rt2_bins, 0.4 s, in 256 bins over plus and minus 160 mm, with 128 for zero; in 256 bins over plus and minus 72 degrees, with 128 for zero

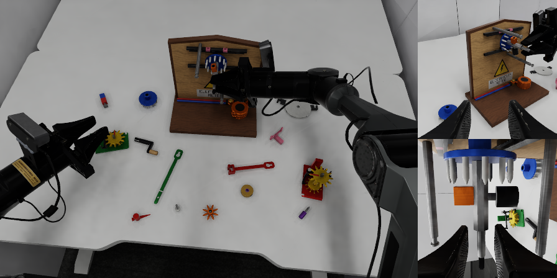R 462 -18 183, 14 96 -25, 1 -26 -97, 21. L 297 204 219, 83 -54 -17, -55 -84 0, 31. Camera 16 -43 702, 50 5 -87, 10 -99 0

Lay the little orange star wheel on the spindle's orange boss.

0 128 128 128 128 128 128 199 128 128 128 128 128 128 174
